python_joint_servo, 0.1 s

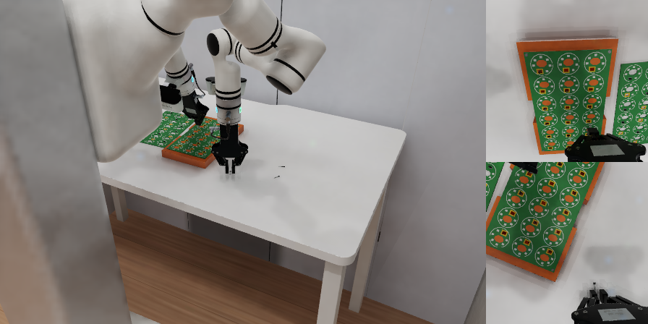R joints 43 105 -131 -87 44 88 38, 263 -129 21, 0 -1 -100, 43 -90 1, 10. L joints -73 -107 158 69 -44 -62 89, 403 47 48, 43 0 -91, 0 100 0, 1. Camera -561 -571 642, 75 37 -54, 44 -90 0
right.servo_j([0.745, 1.841, -2.295, -1.525, 0.762, 1.538, 0.665])
right.gripper.move(0.010)
left.servo_j([-1.273, -1.865, 2.758, 1.211, -0.764, -1.076, 1.547])
left.gripper.move(0.001)

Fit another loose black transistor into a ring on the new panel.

right.servo_j([0.736, 1.854, -2.305, -1.492, 0.752, 1.510, 0.658])
right.gripper.move(0.009)
left.servo_j([-1.271, -1.870, 2.759, 1.204, -0.763, -1.071, 1.549])
left.gripper.move(0.000)
